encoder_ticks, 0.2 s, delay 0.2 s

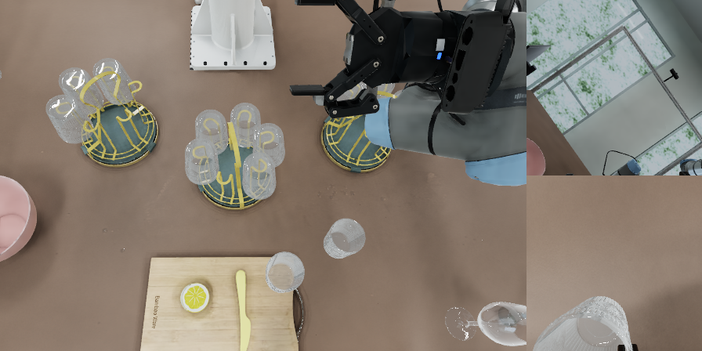R joints 47 -131 108 -29 125 -17, 200 -689 116, -3 11 -99, 95 -30 -6, 7. L joints -60 -143 -68 -213 -127 -104, 565 52 542, -1 -100 -1, -57 0 82, 88. Camera 834 -16 815, -40 9 -91, 7 100 7
2581,560,3282,1722,3468,1858,7,1371,423,1272,-374,607,864,88

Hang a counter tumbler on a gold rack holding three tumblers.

2777,716,3362,1647,3636,1898,0,1371,423,1272,-374,607,864,88
